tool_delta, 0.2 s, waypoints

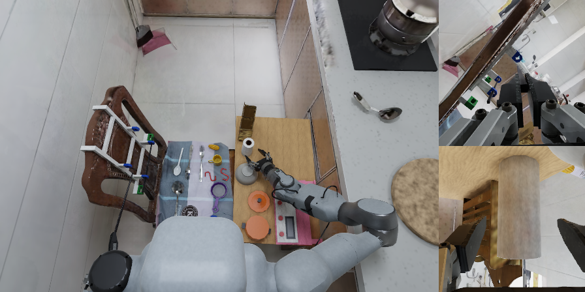R 167 1239 516, -41 50 76, -88 0 -47, 72. L -336 946 103, -6 -8 100, 57 -82 -3, 6. Camera 1420, 1 91 41, 100 -1 0

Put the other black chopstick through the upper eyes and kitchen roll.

R500498519500500500501 L500500500500500500494
